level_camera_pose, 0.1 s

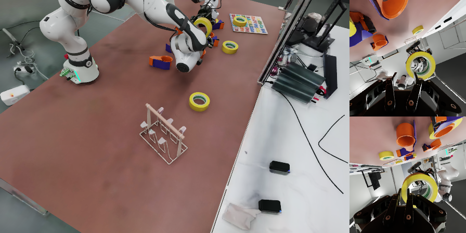R 237 639 1095, 43 2 90, -88 -22 43, 21. L 180 638 1223, -42 0 -91, 82 -41 -39, 57. Camera 873, 5 80 60, 100 -6 0
R559660524543502590412478543021 L545659556458500409582459461057

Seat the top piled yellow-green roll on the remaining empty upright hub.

R557657526542500591412474540000 L546659556458500409582458462056
